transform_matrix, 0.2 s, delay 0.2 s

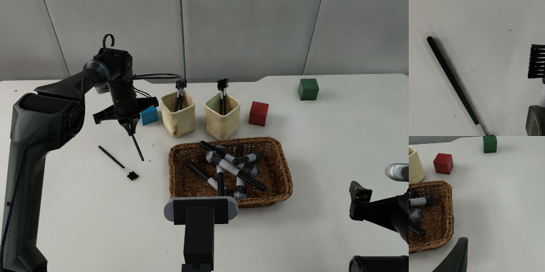R 108 -320 288, 86 -4 -51, -7 -100 -5, 101. L 453 180 82, 0 0 -100, 37 -93 0, 4. Camera -240 -1 834, 66 -2 -75, -3 -100 0
right matrix: 0.501 -0.075 0.862 0.108 -0.080 -0.996 -0.040 -0.320 0.862 -0.049 -0.505 0.288; gripper: 0.101
left matrix: 0.929 0.369 -0.002 0.453 0.369 -0.929 -0.003 0.180 -0.003 0.002 -1.000 0.082; gripper: 0.004

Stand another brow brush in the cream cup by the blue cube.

left matrix: 0.933 0.360 0.024 0.454 0.360 -0.933 0.001 0.177 0.023 0.007 -1.000 0.086; gripper: 0.000
